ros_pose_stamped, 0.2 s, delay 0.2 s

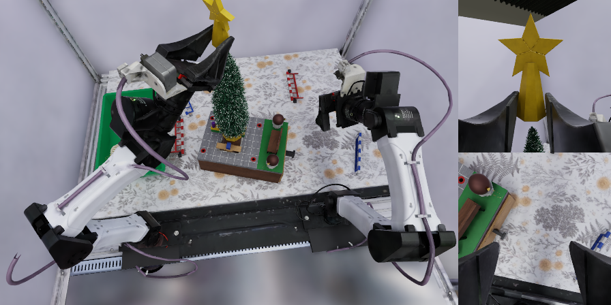R 243 -294 252, 72 16 -67, 22 -98 0, 85. L 219 26 580, 38 -61 70, -72 -66 -19, 32. Camera -167 44 881, 46 -3 -89, -11 -99 -2
right_pose: {position: {x: 0.2434, y: -0.2943, z: 0.2524}, orientation: {x: -0.909, y: -0.101, z: -0.402, w: 0.045}}
right_gripper: {position: 0.0847}
left_pose: {position: {x: 0.2188, y: 0.0259, z: 0.5797}, orientation: {x: 0.312, y: -0.233, z: 0.857, w: 0.338}}
left_gripper: {position: 0.0320}

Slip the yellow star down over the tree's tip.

right_pose: {position: {x: 0.2435, y: -0.2943, z: 0.2524}, orientation: {x: -0.909, y: -0.102, z: -0.403, w: 0.044}}
right_gripper: {position: 0.0850}
left_pose: {position: {x: 0.2197, y: 0.0255, z: 0.5665}, orientation: {x: 0.268, y: -0.217, z: 0.870, w: 0.352}}
left_gripper: {position: 0.0000}
